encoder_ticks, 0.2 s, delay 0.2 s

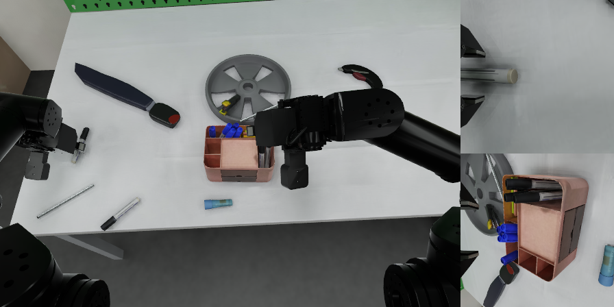R joints -44 -48 57 -128 56 -30 67, 385 -55 223, 47 38 -80, -24 92 30, 44. L joints -60 57 -82 -55 -109 -53 14, 473 508 22, 26 -4 -97, 17 99 0, 40. Camera -1 -1 857, 46 2 -89, -3 -100 -4
1552,1500,2698,593,2685,1704,2812,44,1362,2693,1119,1425,812,1448,2212,40

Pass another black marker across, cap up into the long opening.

1556,1485,2671,580,2646,1727,2797,46,1363,2691,1119,1425,812,1448,2211,40
